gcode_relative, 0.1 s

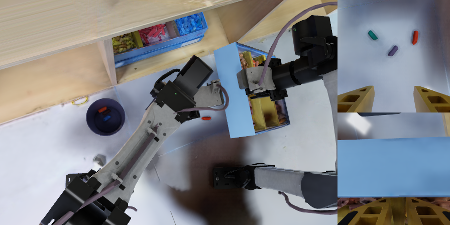R 263 -164 215, -6 39 -92, 99 17 0, 12. L 233 -26 134, 8 -45 -89, -98 -19 1, 40. Camera 129 157 794, 11 -18 -98, -2 -98 18

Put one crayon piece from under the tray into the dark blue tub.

T1 G91 G1 X0.1 Y-0.5 Z0.0 A0.0 B0.0 C0.0 S0.0
T2 G91 G1 X4.1 Y-4.1 Z-14.2 A-1.9 B-2.0 C-4.8 S40.0
